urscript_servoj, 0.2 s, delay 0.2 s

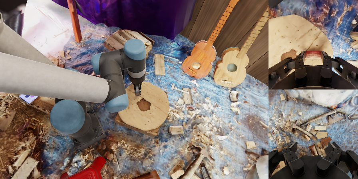R joints -203 -117 116 -90 -90 18, 331 -257 422, 1 -2 -100, -66 -75 1, 85. L joints -197 -102 147 -138 -94 193, 323 288 178, 3 -8 -100, 50 87 -5, 42. Camera 138 8 864, 22 38 -90, 87 -49 1
servoj([-3.5469, -2.0414, 2.0167, -1.5622, -1.5787, 0.3192]) # right
rq_move(0) # right
servoj([-3.4299, -1.7849, 2.5627, -2.4021, -1.6362, 3.3745]) # left
rq_move(128) # left

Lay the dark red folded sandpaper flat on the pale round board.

servoj([-3.4335, -1.7483, 2.5787, -2.4539, -1.6356, 3.3700]) # left
rq_move(168) # left
